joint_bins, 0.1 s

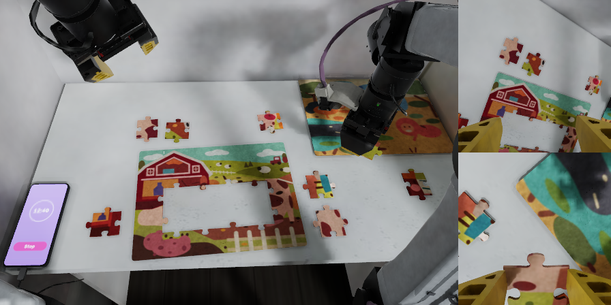R joints -9 103 74 -62 0 -62, 316 -279 82, -1 1 -100, 80 -60 -1, 43. L joints -17 92 97 -70 0 -46, 350 121 252, 39 -12 -91, 42 -86 30, 56. Camera -37 -8 571, 56 -4 -83, -5 -100 2

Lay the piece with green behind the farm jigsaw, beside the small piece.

132 130 131 128 128 136 104 128 128 128 128 128 128 151
